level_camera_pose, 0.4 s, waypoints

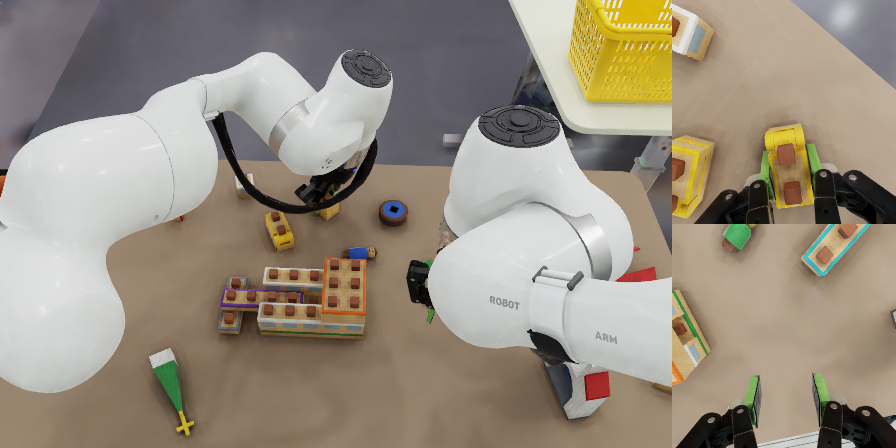R 156 666 369, -1 100 0, 96 1 -29, 51. L -27 760 660, -19 96 18, 69 1 72, 32. Camera 778, 0 78 62, 100 0 0
R539667342499600500596501471051 L493690415481596518569501572032

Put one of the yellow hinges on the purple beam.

R546668351500600500586501449052 L492681413480597517568501574000
